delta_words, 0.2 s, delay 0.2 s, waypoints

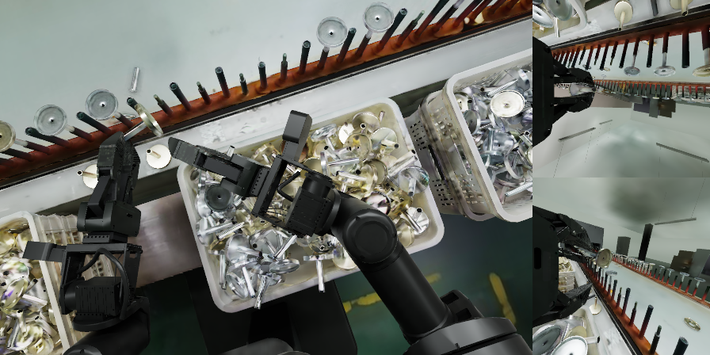R -159 549 124, -87 24 44, 30 95 6, 81. L -249 535 130, 0 21 98, -15 -97 21, 13. Camera 827, -1 99 12, 100 1 0

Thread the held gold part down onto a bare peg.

R left 11 up 24 away 12 tipnear 13 cw 10 tipleft 8 open 1 L right 0 tipaway 0 close 13
